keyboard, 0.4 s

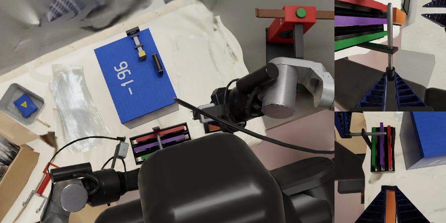R 109 963 142, -52 84 -14, -26 0 96, 18. L -1 996 -11, 86 46 22, 44 -89 12, 17. Camera 1110, 0 99 17, 100 0 0

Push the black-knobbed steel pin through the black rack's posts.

R> x1 L> a2 w10 x17
